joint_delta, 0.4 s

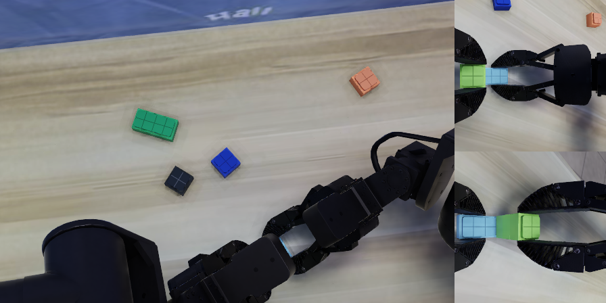R joints 5 -34 36 -84 21 -14 58, 170 -70 22, -21 67 -71, 96 29 0, 31. L joints -45 38 -103 -122 60 45 33, 157 -26 88, 14 -45 -88, -96 -29 0, 30. Camera 154 7 972, 18 -5 -98, -25 -97 0

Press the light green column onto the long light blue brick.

R500500500500500500500470 L502501497505495495497470
